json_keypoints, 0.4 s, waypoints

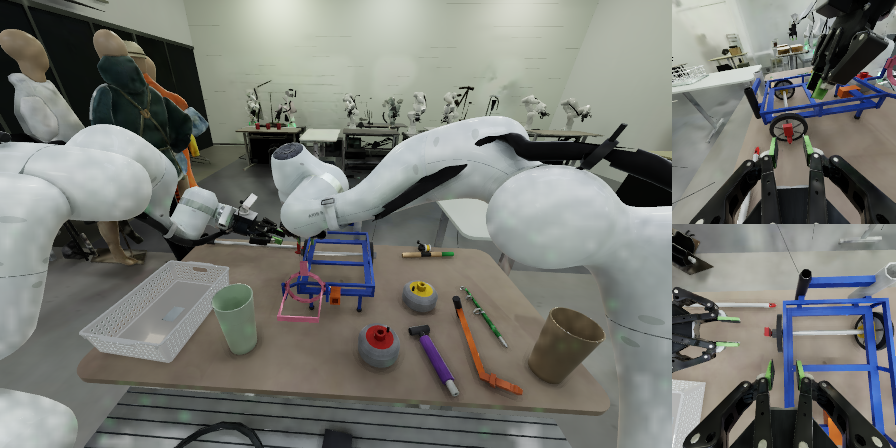R 576 104 146, 42 -1 -91, 1 -100 1, 35. L 642 204 110, -1 -94 -33, -100 3 -5, 43. Camera -102 -27 571, 88 4 -47, 6 -100 1
{"right": {"points": [526.1, 104.3, 255.2, 575.7, 131.1, 145.8, 576.2, 76.1, 146.4]}, "left": {"points": [643.2, 317.4, 149.8, 610.5, 205.1, 108.6, 672.9, 203.1, 111.8]}}

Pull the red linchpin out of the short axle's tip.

{"right": {"points": [545.0, 102.8, 215.4, 595.7, 130.8, 106.8, 596.3, 75.7, 106.8]}, "left": {"points": [643.4, 317.5, 149.9, 610.8, 205.2, 108.8, 673.0, 203.2, 112.1]}}
